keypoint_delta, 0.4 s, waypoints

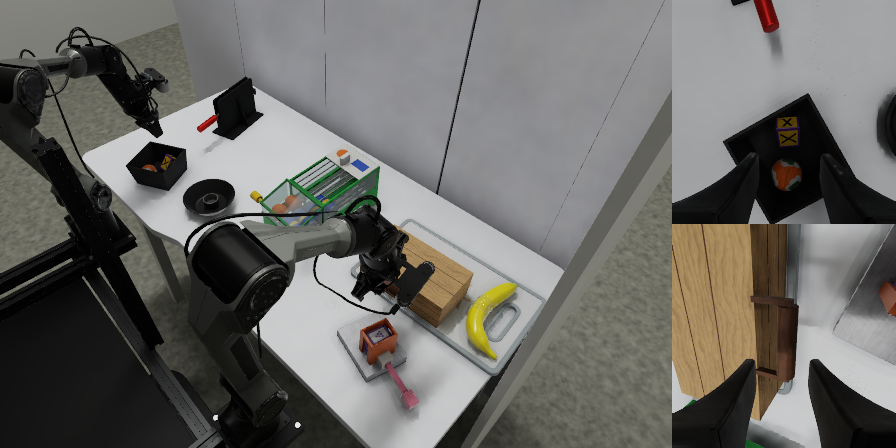R 100 715 534, 25 92 29, -62 38 -69, 35. L -459 683 982, 21 96 19, 67 0 -74, 43. Camera 836, 0 73 69, 100 0 0

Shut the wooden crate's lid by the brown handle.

R500499497503500500496502494 L500500500
